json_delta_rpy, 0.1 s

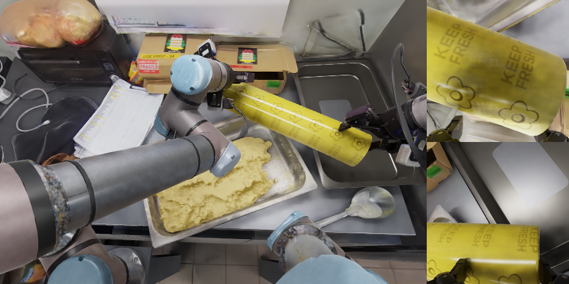R 373 -353 211, 16 29 -94, -46 -83 -33, 88. L 582 -27 211, 63 -33 -71, 23 94 -23, 87. Camera 81 2 769, 43 4 -90, 4 -100 -3

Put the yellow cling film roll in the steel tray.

{"right": {"position": {"x": -0.7, "y": -0.8, "z": 0.0}, "rotation": {"roll": 0.0, "pitch": 0.0, "yaw": -0.2}}, "left": {"position": {"x": 0.3, "y": -1.5, "z": 0.1}, "rotation": {"roll": 0.0, "pitch": 0.0, "yaw": -0.3}, "grip": 0.98}}
